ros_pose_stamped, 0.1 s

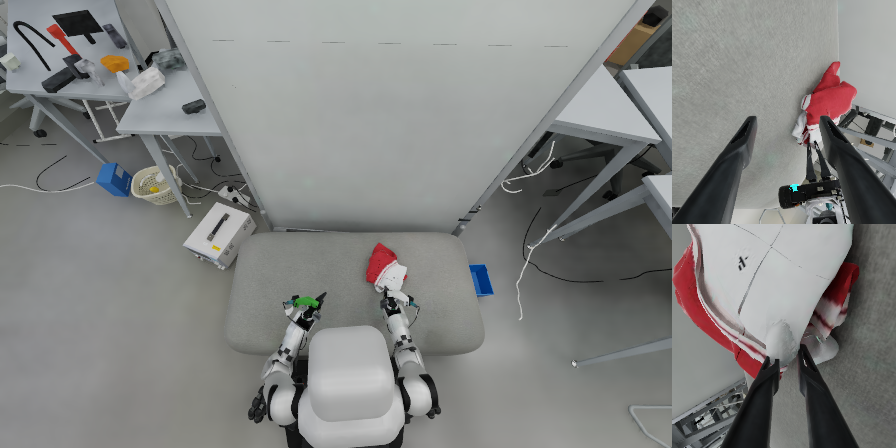R 354 -195 53, 74 -2 -67, -67 2 -74, 11. L 321 79 122, 65 -41 -64, 54 -34 77, 41. Camera 72 14 1241, 46 -1 -89, -6 -100 -2
right_pose: {position: {x: 0.3541, y: -0.1947, z: 0.0527}, orientation: {x: -0.636, y: 0.658, z: -0.289, w: 0.281}}
right_gripper: {position: 0.0115}
left_pose: {position: {x: 0.3211, y: 0.0787, z: 0.1217}, orientation: {x: 0.793, y: 0.439, z: 0.205, w: 0.369}}
left_gripper: {position: 0.0406}

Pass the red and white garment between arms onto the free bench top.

right_pose: {position: {x: 0.3540, y: -0.1939, z: 0.0523}, orientation: {x: -0.638, y: 0.656, z: -0.291, w: 0.279}}
right_gripper: {position: 0.0297}
left_pose: {position: {x: 0.3210, y: 0.0785, z: 0.1215}, orientation: {x: 0.794, y: 0.438, z: 0.205, w: 0.369}}
left_gripper: {position: 0.0411}
